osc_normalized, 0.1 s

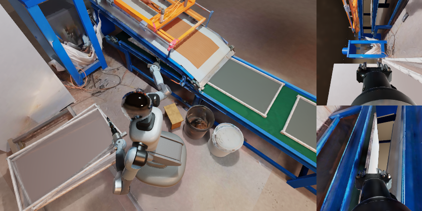R 90 -1059 549, -4 -95 -29, -1 -29 96, 47. L 425 -165 543, 67 -74 0, 0 0 -100, 51. Camera -175 440 1947, 10 -51 -85, -98 -18 0

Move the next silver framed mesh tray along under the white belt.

[0.001, 0.150, 0.008, -0.010, 0.001, 0.018, 0.11, 0.000, 0.000, 0.000, 0.000, 0.000, 0.000, -0.01]
